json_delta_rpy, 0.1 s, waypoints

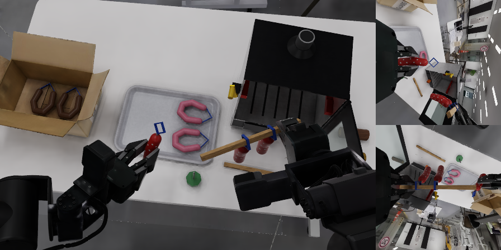R 415 -114 289, 69 21 -70, 61 36 71, 10. L 364 142 174, 78 -45 -44, -47 -88 7, 25. Camera 153 21 894, 37 6 -93, 17 -99 0

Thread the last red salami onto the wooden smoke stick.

{"right": {"position": {"x": -0.1, "y": -0.1, "z": -0.1}, "rotation": {"roll": -0.1, "pitch": 0.0, "yaw": -0.1}, "grip": 0.00}, "left": {"position": {"x": -20.3, "y": -9.0, "z": 9.2}, "rotation": {"roll": -4.0, "pitch": -6.4, "yaw": -3.8}, "grip": 0.17}}
